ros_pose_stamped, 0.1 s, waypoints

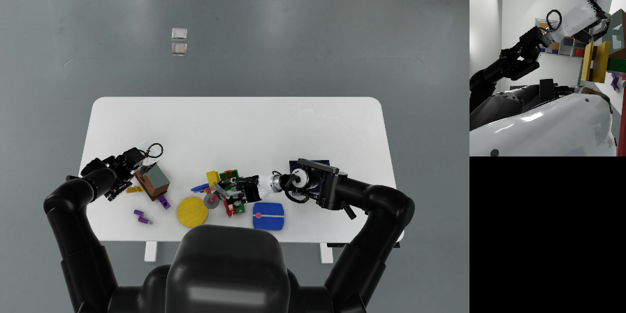R 356 11 224, 16 98 10, 12 8 -99, 15, tips -19 119 200, -20 161 220, -32 110 174, -53 115 167, -72 125 156. L 465 276 84, -24 14 -96, 81 -52 -28, 0, tips 31 123 189, 32 159 196, 39 126 149, 60 131 142, 82 135 135. Camera 15 -40 1221, 40 1 -92, -2 -100 -2
right_pose: {position: {x: 0.3562, y: 0.0106, z: 0.2237}, orientation: {x: -0.670, y: 0.018, z: -0.100, w: 0.735}}
right_gripper: {position: 0.0149}
right_thumb: {thumb_x: -0.0194, thumb_y: 0.1186, thumb_z: 0.1998}
right_index: {index_x: -0.0203, index_y: 0.1611, index_z: 0.2197}
right_middle: {middle_x: -0.0316, middle_y: 0.1097, middle_z: 0.1741}
right_ring: {ring_x: -0.0529, ring_y: 0.1152, ring_z: 0.1672}
right_little: {little_x: -0.0720, little_y: 0.1250, little_z: 0.1564}
left_pose: {position: {x: 0.4652, y: 0.2757, z: 0.0843}, orientation: {x: -0.869, y: -0.475, z: 0.070, w: 0.121}}
left_gripper: {position: 0.0000}
left_thumb: {thumb_x: 0.0305, thumb_y: 0.1226, thumb_z: 0.1886}
left_index: {index_x: 0.0322, index_y: 0.1587, index_z: 0.1963}
left_middle: {middle_x: 0.0387, middle_y: 0.1263, middle_z: 0.1485}
left_ring: {ring_x: 0.0603, ring_y: 0.1307, ring_z: 0.1418}
left_little: {little_x: 0.0815, little_y: 0.1345, little_z: 0.1354}

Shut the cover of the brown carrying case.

right_pose: {position: {x: 0.3557, y: 0.0108, z: 0.2237}, orientation: {x: -0.669, y: 0.017, z: -0.098, w: 0.737}}
right_gripper: {position: 0.0000}
right_thumb: {thumb_x: -0.0192, thumb_y: 0.1180, thumb_z: 0.2001}
right_index: {index_x: -0.0204, index_y: 0.1606, index_z: 0.2196}
right_middle: {middle_x: -0.0316, middle_y: 0.1097, middle_z: 0.1740}
right_ring: {ring_x: -0.0529, ring_y: 0.1152, ring_z: 0.1671}
left_pose: {position: {x: 0.4612, y: 0.2808, z: 0.0825}, orientation: {x: -0.867, y: -0.480, z: 0.066, w: 0.116}}
left_thumb: {thumb_x: 0.0304, thumb_y: 0.1218, thumb_z: 0.1887}
